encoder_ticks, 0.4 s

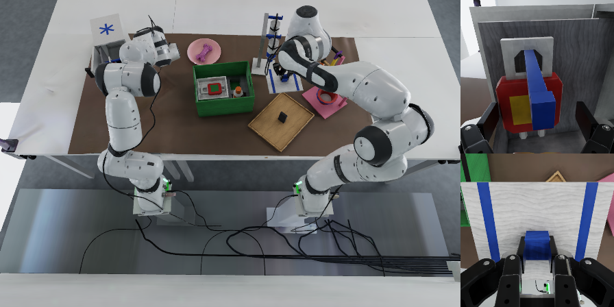R joints 31 -20 -7 -127 -4 109 20, 423 -232 256, 2 0 -100, 12 -99 0, 27. L joints -12 35 2 -101 69 87 -138, 578 620 111, -20 96 -19, 98 20 -2, 87. Camera -310 20 1193, 36 -1 -93, 1 -100 1
2397,1820,1965,602,2008,3291,2271,27,1916,2444,2076,898,2838,3043,477,87

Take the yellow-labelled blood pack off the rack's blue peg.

2397,1820,1965,602,2008,3291,2271,0,1927,2416,2078,859,2844,3069,462,86
